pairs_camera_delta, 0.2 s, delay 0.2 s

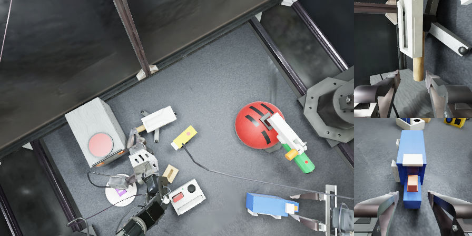R 348 264 678, -84 -1 54, 11 -98 16, 45. L -125 53 701, -36 -74 57, 18 54 82, 36. Camera 753, 0 -17 -99

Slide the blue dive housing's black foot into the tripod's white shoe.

R: position x=-13 y=+1 z=+7 rotation rx=-0.1 ry=-0.2 rz=+0.5 grip=+1 | L: position x=-3 y=-4 z=+11 rotation rx=-0.1 ry=+0.6 rz=-0.3 grip=-1
